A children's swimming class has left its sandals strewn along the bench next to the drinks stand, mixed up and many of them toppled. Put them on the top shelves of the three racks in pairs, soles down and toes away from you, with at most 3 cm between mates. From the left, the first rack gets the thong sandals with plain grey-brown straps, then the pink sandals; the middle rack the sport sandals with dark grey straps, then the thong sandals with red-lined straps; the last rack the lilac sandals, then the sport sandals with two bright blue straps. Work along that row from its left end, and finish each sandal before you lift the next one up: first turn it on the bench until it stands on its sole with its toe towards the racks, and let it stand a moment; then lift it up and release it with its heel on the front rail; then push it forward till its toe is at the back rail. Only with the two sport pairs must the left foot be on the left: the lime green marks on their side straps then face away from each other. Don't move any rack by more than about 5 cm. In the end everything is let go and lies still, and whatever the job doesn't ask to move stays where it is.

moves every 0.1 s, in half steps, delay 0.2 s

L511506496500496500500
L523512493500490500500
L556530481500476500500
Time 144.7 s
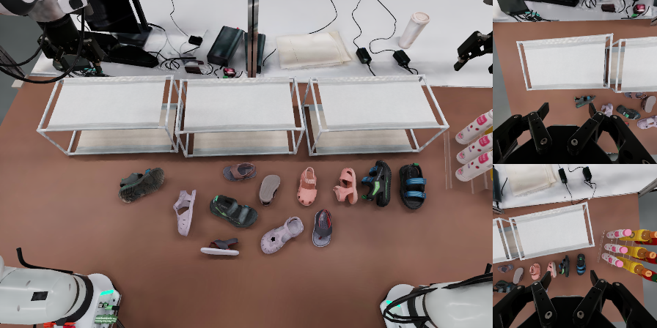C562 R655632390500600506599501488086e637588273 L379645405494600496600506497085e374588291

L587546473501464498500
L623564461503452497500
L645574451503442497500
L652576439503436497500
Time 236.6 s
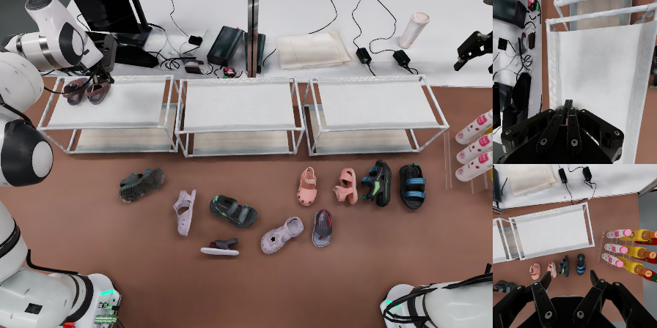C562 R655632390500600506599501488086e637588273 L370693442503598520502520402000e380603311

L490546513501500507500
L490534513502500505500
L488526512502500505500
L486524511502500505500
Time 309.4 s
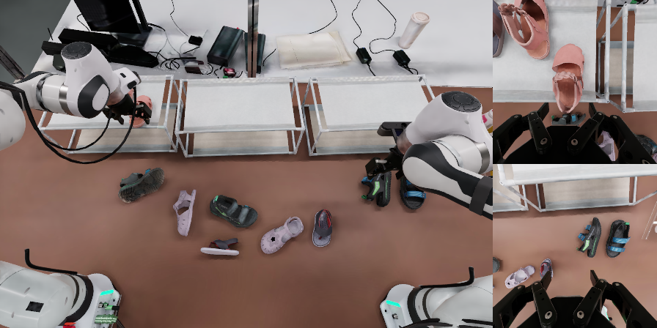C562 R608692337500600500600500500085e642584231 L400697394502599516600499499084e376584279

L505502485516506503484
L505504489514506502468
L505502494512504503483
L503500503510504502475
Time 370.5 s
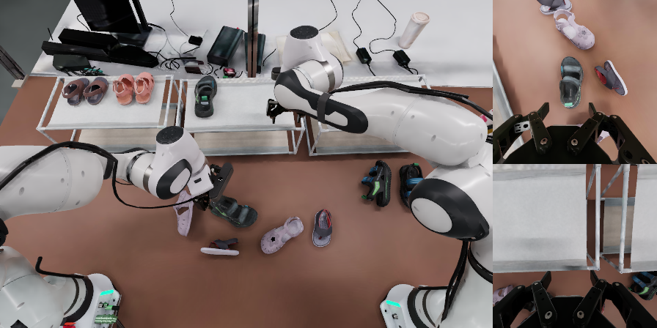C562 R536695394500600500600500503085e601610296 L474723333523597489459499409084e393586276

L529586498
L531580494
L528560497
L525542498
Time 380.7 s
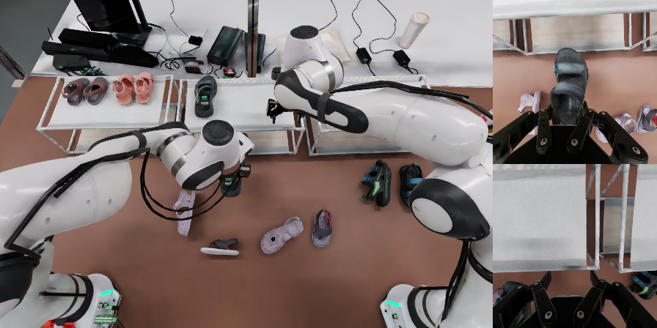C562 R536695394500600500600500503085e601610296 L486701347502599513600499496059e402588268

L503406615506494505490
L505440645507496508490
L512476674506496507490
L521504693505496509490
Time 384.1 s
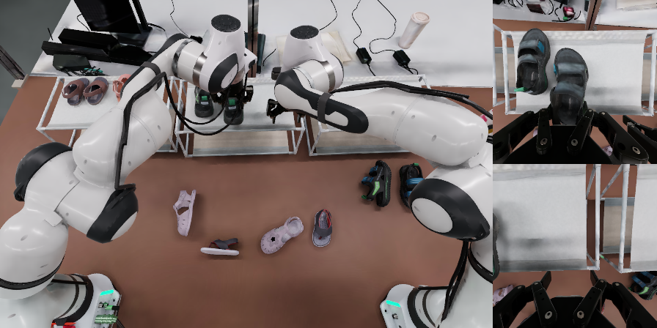C562 R536695394500600500600500503085e601610296 L489687406499599513600501502059e422615297

L497504497
L497504497
L499502497
hold
hold
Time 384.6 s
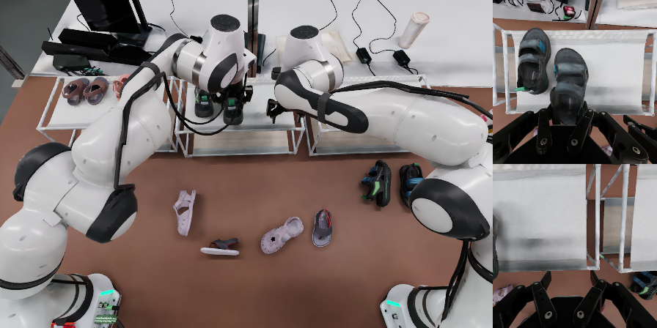C562 R536695394500600500600500503085e601610296 L488687406499599512600501502059e422615297

hold
hold
hold
hold
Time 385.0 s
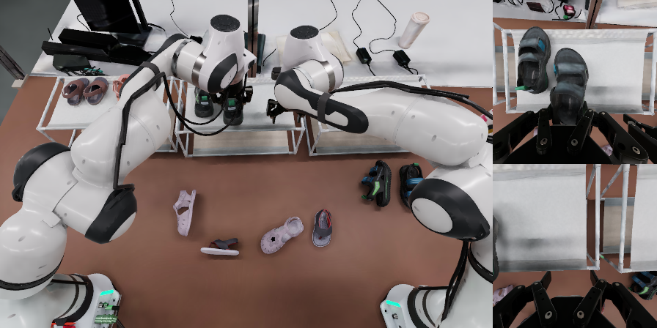C562 R536695394500600500600500503085e601610296 L488687405499599512600501502059e422614297

hold
R500504500 L497504503
R503506499 L494508504
R505518498 L489516504501498498490
R507526499 L486522502
R508534497 L488526501
R506538496 L491526500500498500490
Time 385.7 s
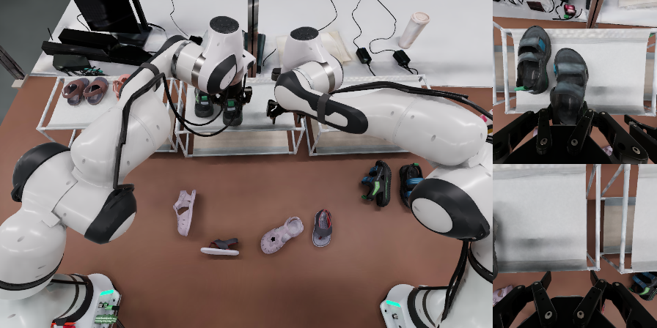C562 R536697394500600500600500502085e601610296 L487689406499599512600500503059e422614297

R503536497 L496520498
R503534499 L500514500
R500528500 L502508501
R498526504 L504504502
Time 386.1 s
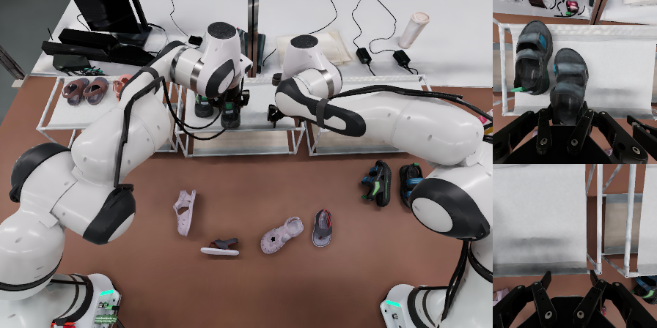C562 R537703393500600500600500502085e601610296 L485692406499599512600501504059e422614296

R498524504 L504502502503500499526
R498524505 L503500503503500499526
R498528504 L503498488505500498526
R498530504 L501496472507500499520
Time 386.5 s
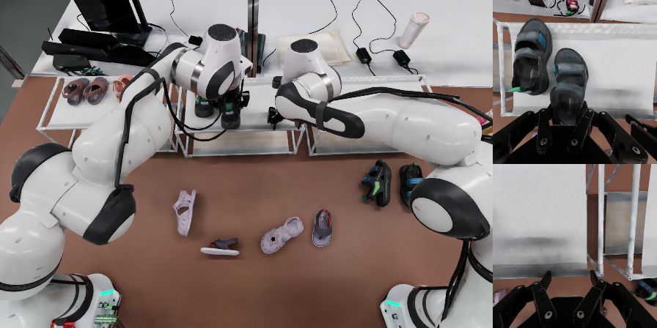C562 R537704393500600500600500502085e601610296 L486693406499599512600501504064e422613295

R499530502 L499496434513502501507
R499530502 L496496402518502504500
R499530502 L492496387523504504500
R501530503 L490496381523504504500
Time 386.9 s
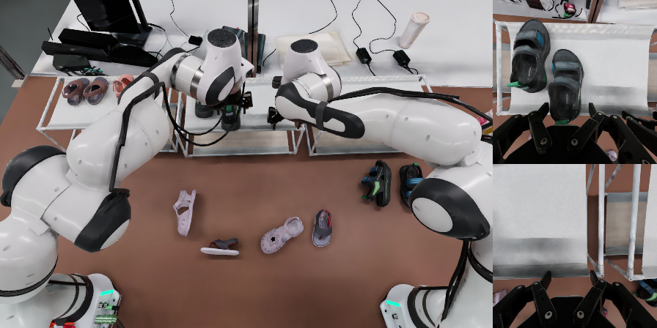C562 R537704394499600500600501502085e601610296 L488692401500598518600499503084e421608289

R501530503 L486498413522504501495
R499530502 L483498449520504500495
R501530503 L484500482517502501482
R501530503 L488500503516502503487
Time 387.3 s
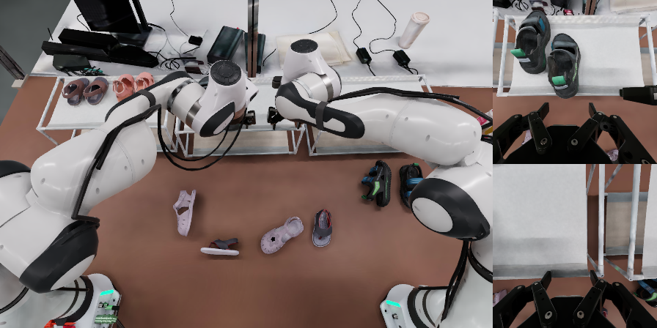C562 R537704394499600500600501502085e601610296 L489692385501596529600499501080e416598277

R501530503 L494502513516500503471
R501530503 L500500515516502503483
R501530503 L503500519514502502471
R501530503 L500498524514500502486
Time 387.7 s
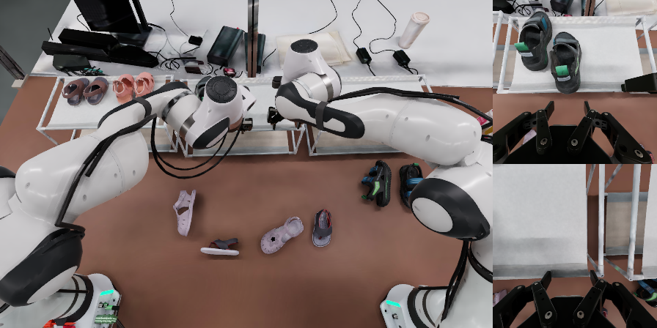C562 R537704394499600500600501502085e601610296 L488693384501594535600499500051e414595274

R501530503 L499494546512500503486
R501530503 L497494565510500502500
R501530503 L495494590507500503500
R501530503 L497498610507500503500
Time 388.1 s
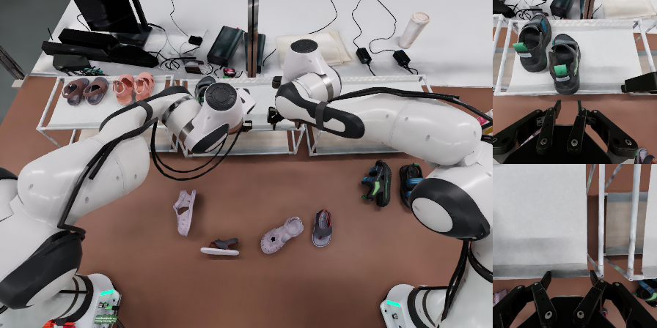C562 R537704394499600500600501502085e601610296 L488694386502593538600498500036e414596275

R501530503 L501504625506502505500
R501530503 L507510630505502504500
R501530503 L510514614503504503500
R501530503 L513516598502504505500
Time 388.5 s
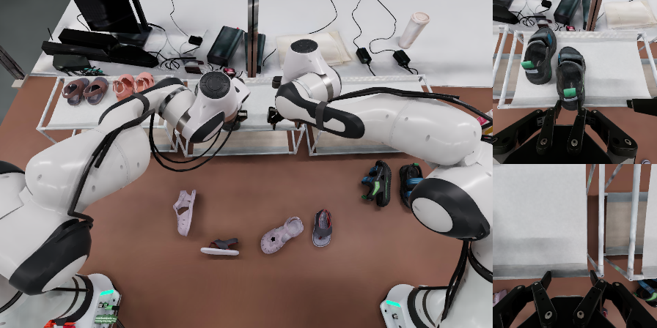C562 R537704394499600500600501502085e601610296 L484693398502592540600498501036e416598279

R501530503 L513512578502502505500
R501530503 L514508566
R502530501 L516504553
R502530501 L515504546
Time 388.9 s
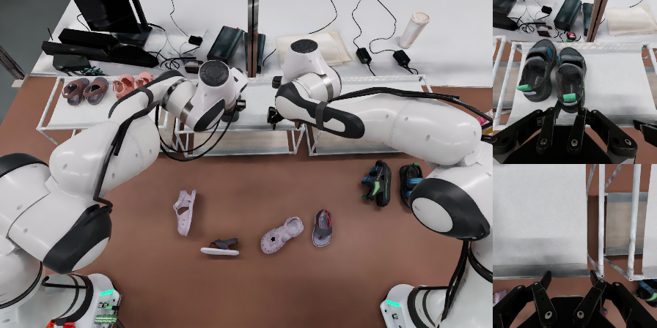C562 R537704394499600500600501502085e601610296 L484694408501591541600498501036e419603285

R502530501 L514504537498504504500
R502530501 L513506530498504504500
R502530501 L512506527
R500530500 L511506525
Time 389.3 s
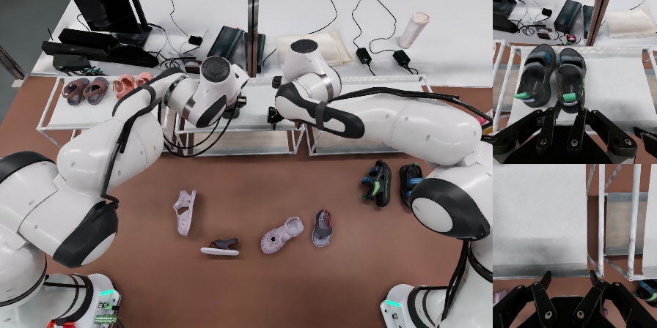C562 R537704394499600500600501502085e601610296 L484694411501591541600498501036e420605287

R502530501 L511506525
R502530501 L513504525
R502530501 L516496523
R502530501 L519486517
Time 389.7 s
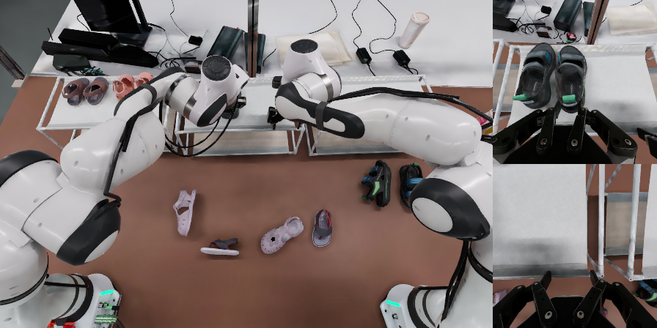C562 R537704394499600500600501502085e601610296 L483697412500592539600500500036e421606288

R502530501 L516482507
R502530501 L511484500
R502530501 L503488497
R502530501 L498494495
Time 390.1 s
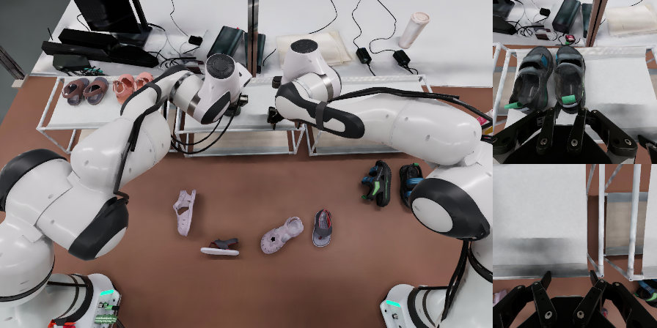C562 R537704394499600500600501502085e601610296 L486696415500591541600500499036e422609290

R502530501 L496498494
R502530501 L496498494
R502530501 L496498494
R502530501 L496498494
R502530501 L496498494
R502530501 L496498494
R502530501 L496498494
R502530501 L496498494
R502530501 L496500494
R502530501 L496502494
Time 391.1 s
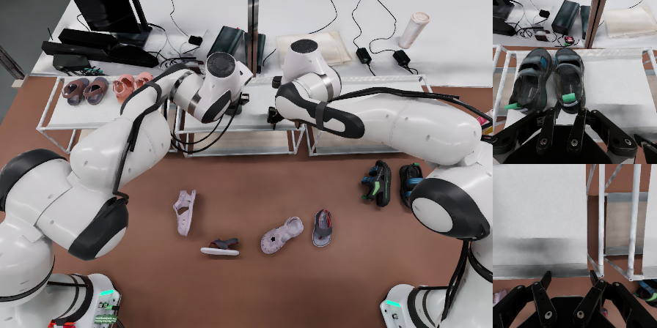C562 R537704394499600500600501502085e601610296 L486695415500591541600500499036e422608290

R500530500 L498502495
R502530501 L500502496
R502530501 L502502496
R502530501
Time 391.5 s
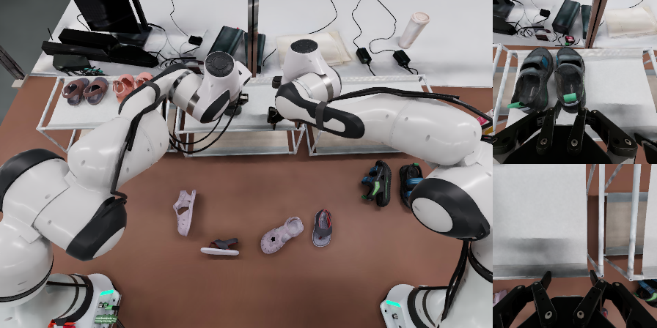C562 R537704394499600500600501502085e601610296 L485695414500591540600500499036e422608289

R502530501
R502530501
R502530501
R502530501
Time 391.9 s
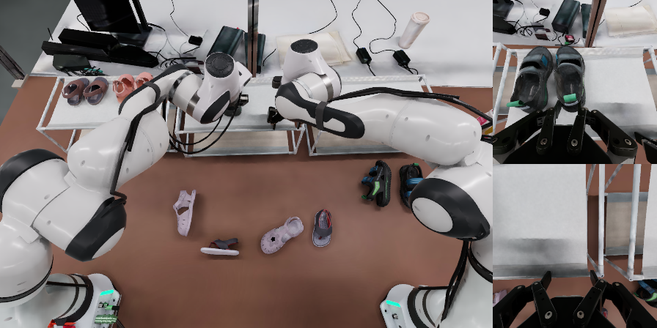C562 R537704394499600500600501502085e601610296 L486695414500592540600500499036e421608289

R502530501
R502520501 L500498500
R502510501 L500498496
R500500500 L499492482500500500507
R501490498 L500486471500500500507
R501464494 L497464448499500502508
R500438489 L492446431497498501500
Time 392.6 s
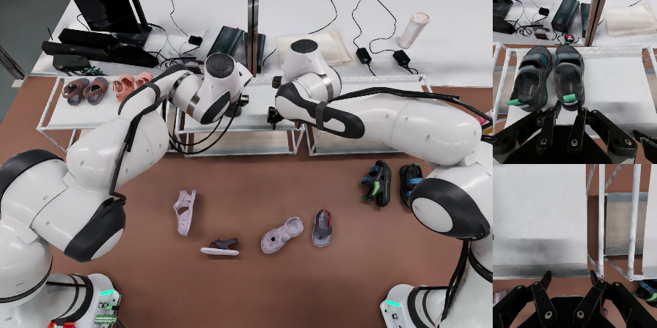C562 R537704394499600500600501502085e601609296 L486695412501592540600499499042e421606288

R492428470498492499500 L472446422484498502500
R482428452498484499500 L453452418470496504500
R457464415497464501500 L422470424461496504505
R439502383495448502500 L409484429457498503505
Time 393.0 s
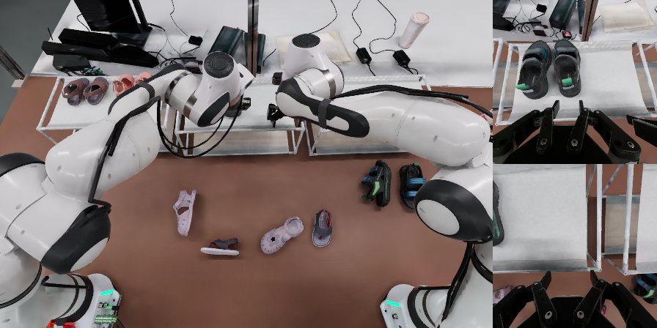C562 R535696392498600501600502504085e602607294 L486688401501594533600499498044e416601284

R425536355495434502500 L394500424461498500509
R417554347496428505500 L382508416468498499505
R415560346498426505500 L369510402477498496510
R419558348497424507500 L357506388482500496506
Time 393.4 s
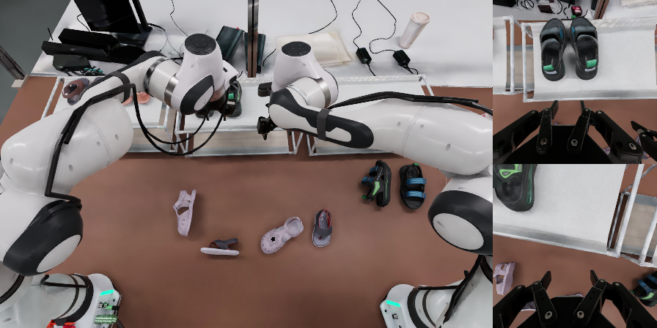C562 R523698373495600497595505532085e602603288 L470686391498599515600502499053e406594281

R419554352497424507500 L345502380488500497511
R418550354495424506500 L340498382494500495505
R416550355495426506500 L340496382498498495510
R412550358493426506500 L341496385498496495506
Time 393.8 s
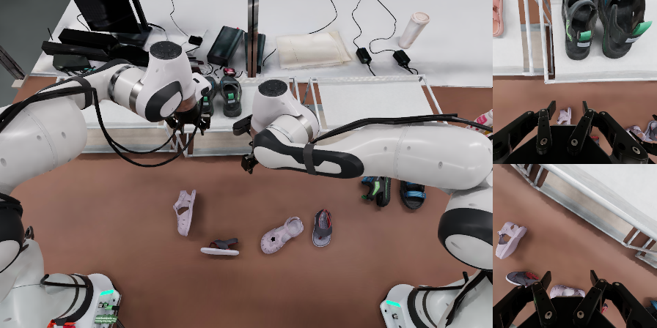C562 R509708349494600493575510565085e599601283 L449689375498600505600502498064e389586275

R409554361493426506500 L344496389498496495511
R405560365491424505500 L346494394501496494506
R400566370491424505500 L345492396502494495511
R398570375492424503500 L345490396502492496505
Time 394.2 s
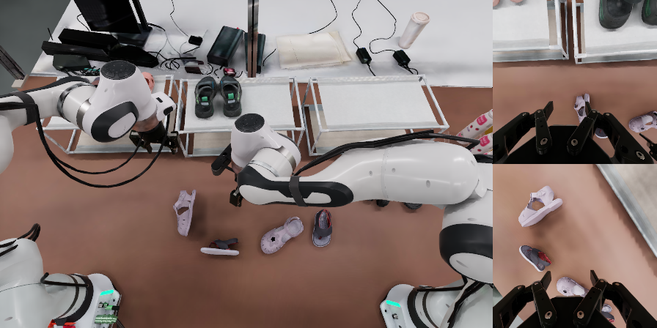C562 R496714324495599486545515588085e594602280 L425691358498600500600502496075e363582264

R402564395492432503500 L360486407502492496508
R406558412493440501500 L374482420503492499500
R428546446496456500500 L404480446504494500500
R448534470496466498500 L427480467505494502500
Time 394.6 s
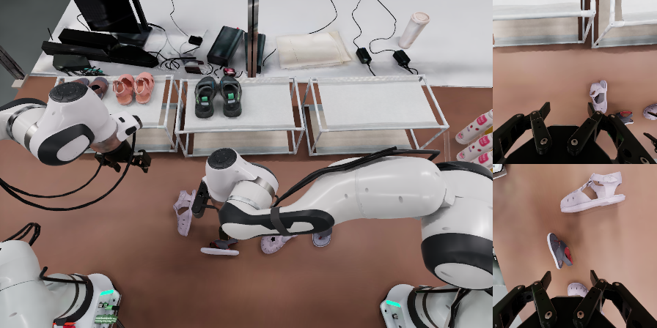C562 R483722302498598480511520597085e587607280 L405692342501600497600499497083e343586250

R469522497499480497500 L454482490507496503500
R482512512500488496500 L467482505506496505500
R488506517500492496500 L476482515506496507500
R491504516500494496500 L476482520506494507500
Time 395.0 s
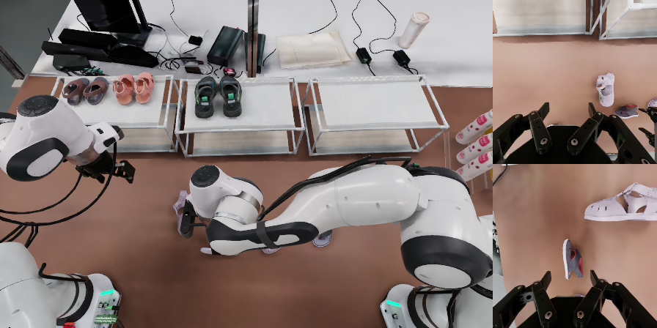C562 R478726296499598479500521598085e582611281 L399692336503600497600497497083e334590241

R492506514500494496500 L475482522506494507500
R492508514500494496500 L475482522506494507500
R490508513 L478482519504494506500
R489506510 L485484515503494503500
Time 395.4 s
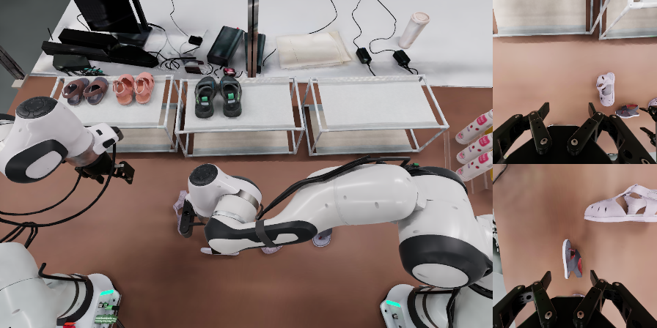C562 R478726297501598479499521598085e582613281 L398692336502600498600498497083e334590240

R490502507 L492488512
R494498504 L497492507
R498494504
R502494501
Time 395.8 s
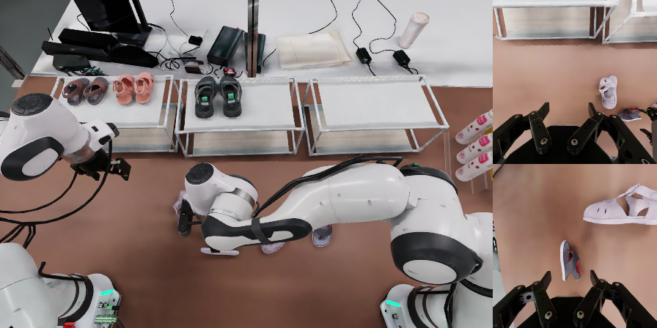C562 R476728298502598478498522598085e580615282 L396690338501600500600499499083e335590239

R504496502 L503502499
R506498501 L503502499
R506498501 L503502499
R506498501 L503502499
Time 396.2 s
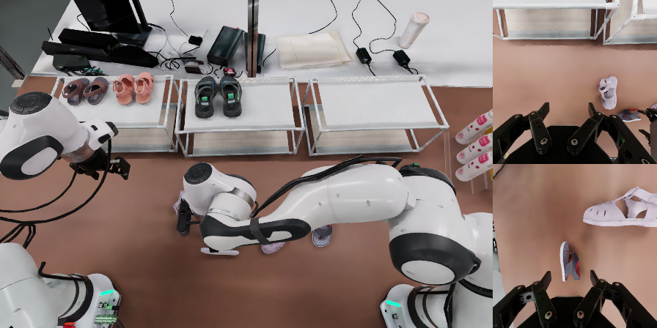C562 R476727298502598479497522598085e580615282 L396690338501600500600499500083e335590239

R505498498 L503502499
R505496498 L503502499
R505496498 L503502499
R505496498 L503502499
R505496498 L503502499
R505498498 L503502499
R505498498
R505500498
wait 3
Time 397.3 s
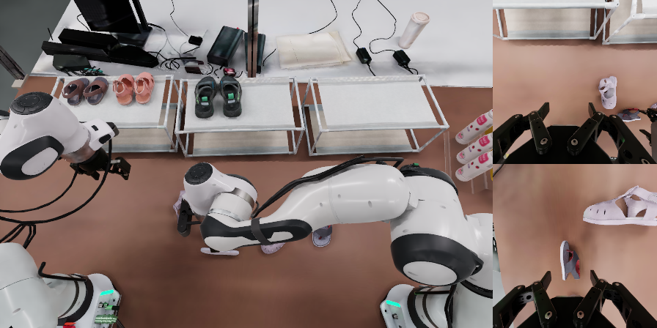C562 R477727298502598479497521598085e580614282 L396690338500600500600500500083e335590239

hold
R496500500
R496500500
R496500498504502502500
R495500496505502502500
R498504490511504505500
R501510483515506505500
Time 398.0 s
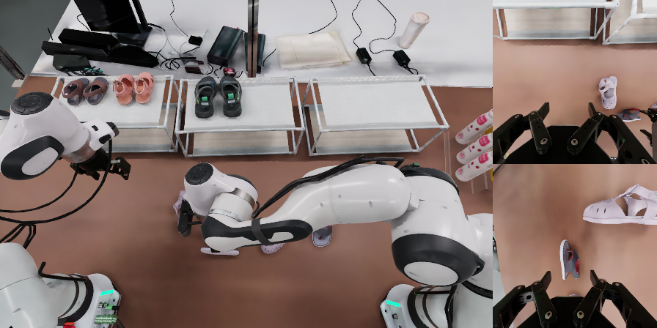C562 R477727298502598479497521598085e580614281 L396690338500600500600500500083e335590239

R504532482516506503500
R506552481514506502500
R505568485511506500500
R502576490507506499500
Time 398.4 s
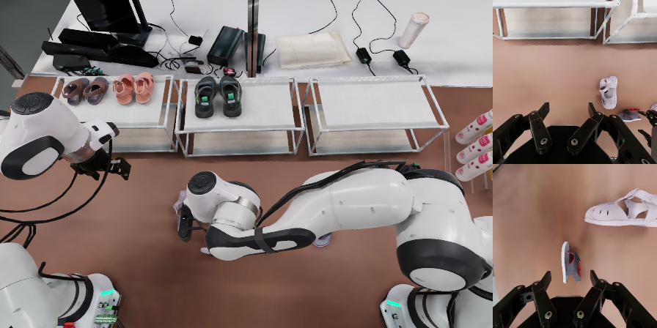C562 R476730295499599484497516599085e580612280 L396690338500600500600500500083e335590239

R498568495504506500500
R490560498
R487546499
R487534501
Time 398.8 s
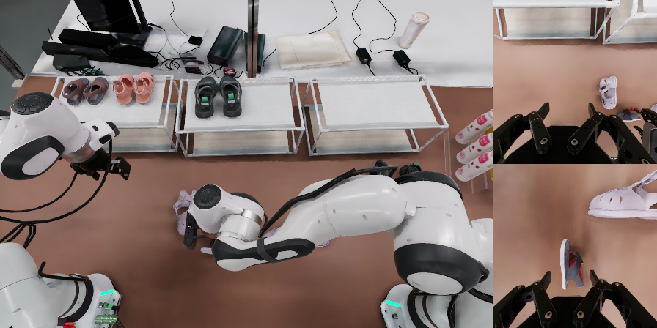C562 R479738294499599487497513599085e579613279 L396690338500600500600500500083e335590239

R485524500
R485518500
R485516500
R487516501
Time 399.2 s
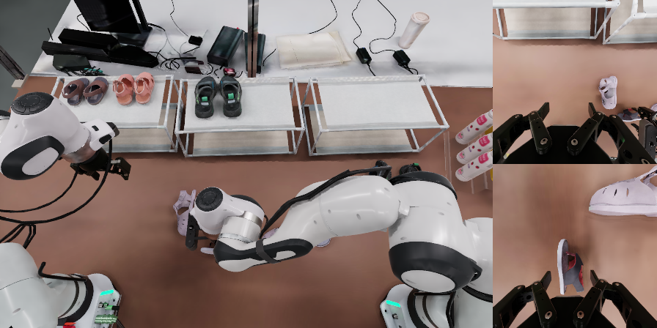C562 R479741294499599486498514599085e578614279 L396690338500600500600500500083e335590239

R487516501503504499460
R487514501503504499460
R487510501500502500460
R488506501500502500460
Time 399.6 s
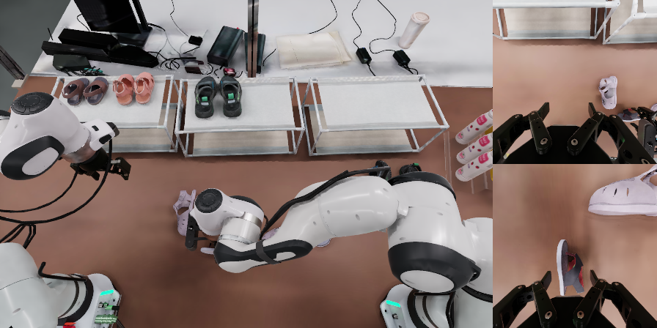C562 R478742293499599488499512599066e578615279 L396690338500600500600500500083e335590239

R491502505500500500460
R497498503500500500460
R499500502500500500460
R500500500500500500460
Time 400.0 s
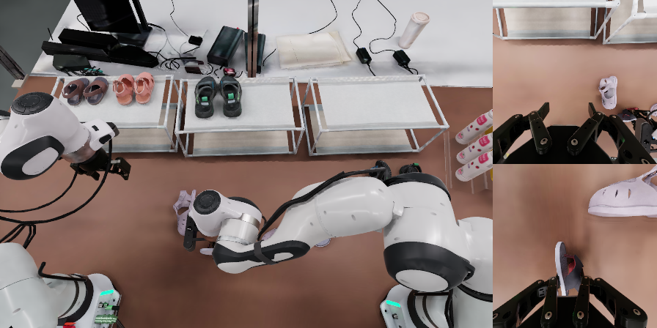C562 R477743294498599488500512599040e577616280 L396690338500600500600500500083e335590239

R501500498500500500460
R501498498
R501498498
R501498498
R501498498
R501492498
R501486498
R508474497501506498490
R515462491503512499490
R540460479507534499490
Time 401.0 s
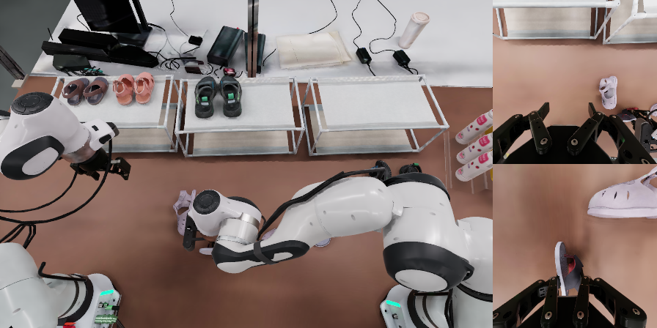C562 R476743294498599488500512599040e577616279 L396690338500600500600500500083e335590239

R566460464512552499490
R595466450517570497490
R618470443520580496490
R630472440520588494490
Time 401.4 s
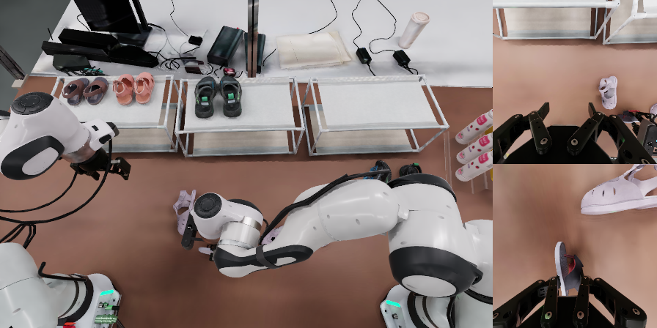C562 R478740291496600492523508597040e579612275 L396690338500600500600500500083e335590239

R634472441521590492490
R634472446522590490490
R630474449520590489490
R628476450518590488490
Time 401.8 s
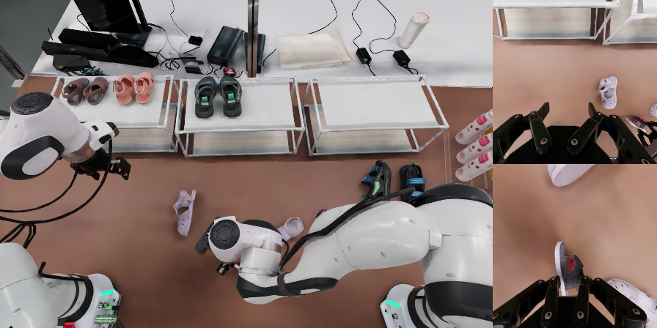C562 R493740281501600503564497576040e584602265 L396690338500600500600500500083e335590239

R628478450516590488490
R627480452514588482490
R626478453512588479490
R604478463509572469490
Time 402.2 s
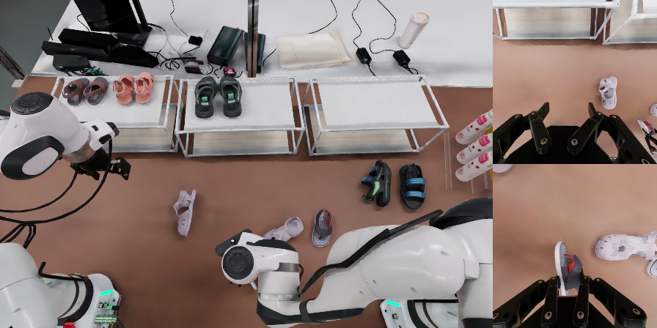C562 R507739272510599509592487538040e589597257 L396690338500600500600500500083e335590239

R585480468507560459490
R552486477504540447490
R520492480501528439490
R493506482497518433490
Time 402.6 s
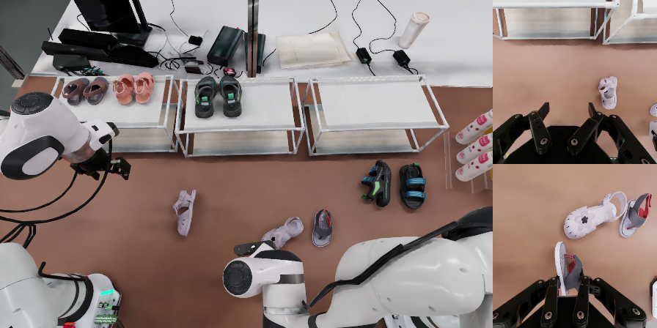C562 R520737268531594511595468505040e588597255 L396690338500600500600500500083e335590239

R478522481493514431490
R475536482491512437490
R475540482491510446490
R481532483491508461490
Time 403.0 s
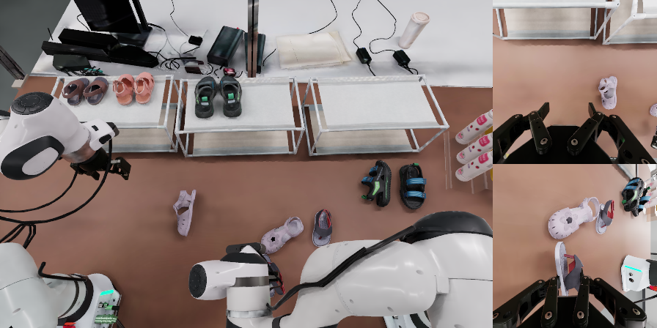C562 R520736268560579511580439499040e576608255 L396690338500600500600500500083e335590239

R486520483491508472490
R493502482489506484490
R499488482491506491490
R499488482491504496524
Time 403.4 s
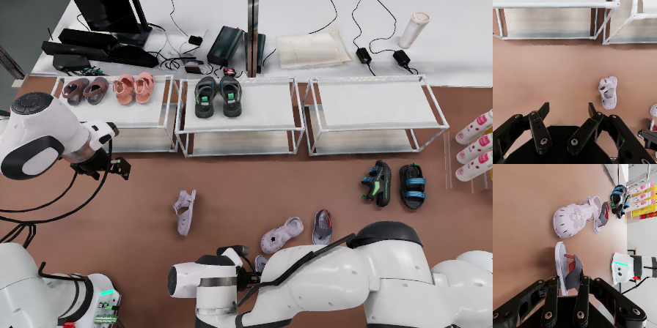C562 R518742268573568509568427497040e564623256 L396690338500600500600500500083e335590239

R504488482490504498524
R508488482491504496524
R511490481491504496518
R508492482491504496500
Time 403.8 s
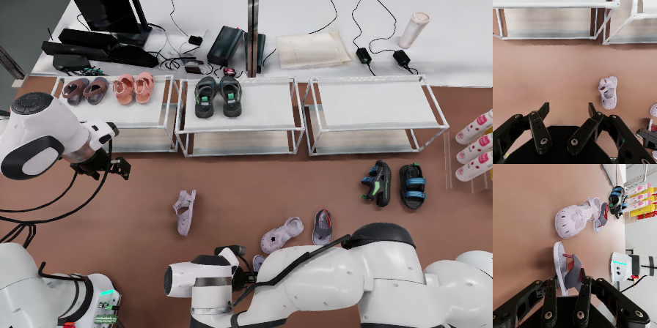C562 R516741268573567509568427497060e562625256 L396690338500600500600500500083e335590239

R506494487492502499500
R502496495494500499500
hold
hold
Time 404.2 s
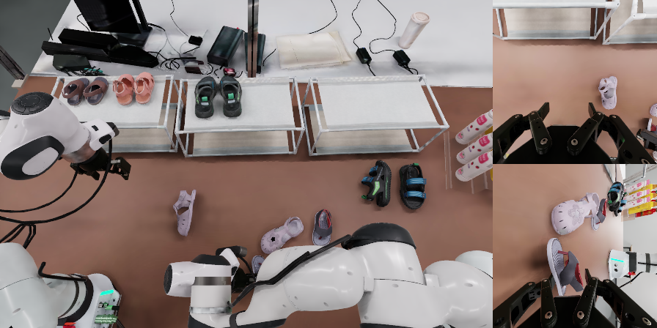C562 R517740266574567506567426498064e562625256 L396690338500600500600500500083e335590239

hold
hold
hold
R494496499
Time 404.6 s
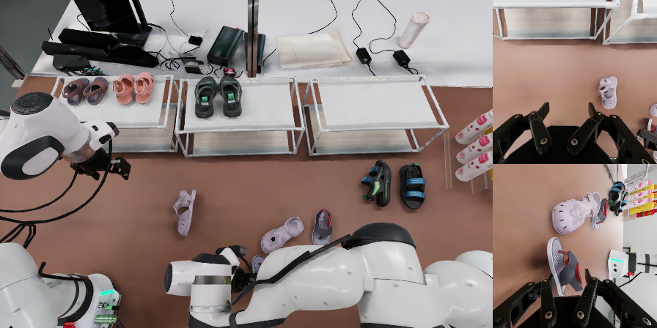C562 R517740266574567505567426499064e562625256 L396690338500600500600500500083e335590239

R485496500
R463494499
R442496498
R426496498500500504500
R418500498499500508500
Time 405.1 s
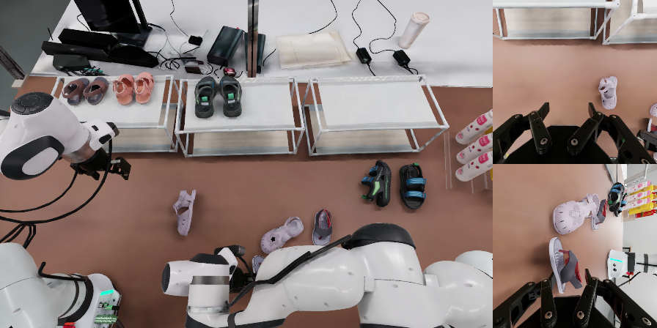C562 R514738266574567505567426499064e562626256 L396690338500600500600500500083e335590239

R428486500499500528512
R440466502499500546512
R469456497506498566519
R501446494510496575508
